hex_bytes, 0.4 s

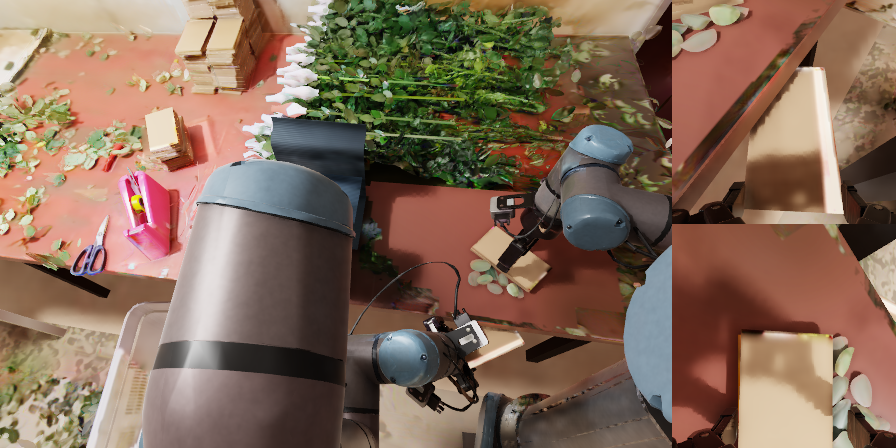R 297 764 313, -19 97 -18, -72 -26 -65, 87. L 168 823 130, 42 89 16, 36 0 -93, 78. Camera 781, -10 87 48, 99 11 0

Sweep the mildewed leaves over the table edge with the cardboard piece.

8038C882B800800800001800800800800800800935
